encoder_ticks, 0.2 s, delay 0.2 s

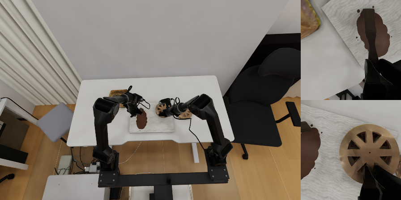R joints 39 127 -57 71 -7 -50, 335 -57 79, 36 19 -91, 30 -95 -8, 14. L joints -24 115 -62 3 39 6, 312 173 133, -2 1 -100, -54 -84 0, 19. Camera -189 45 1166, 51 1 -86, -3 -100 -3
2496,3494,1396,2860,1973,1474,14,1773,3360,1341,2085,2491,2116,19

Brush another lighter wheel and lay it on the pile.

2510,3531,1374,2861,1916,1453,0,1781,3372,1338,2089,2479,2123,0
